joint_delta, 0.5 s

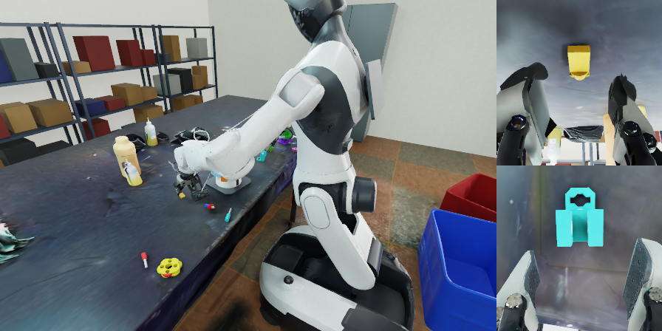R joints 13 -30 -50 -130 19 49 2, 331 -209 90, 48 12 -87, 25 -97 0, 68. L joints 52 -35 -37 -87 -153 -6 45, 470 334 47, 41 -13 -90, 32 95 0, 45. Camera -279 985 684, 46 -75 -47, -85 -53 0

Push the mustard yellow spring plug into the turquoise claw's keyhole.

R472480514525510495483501 L498481504528510509492501
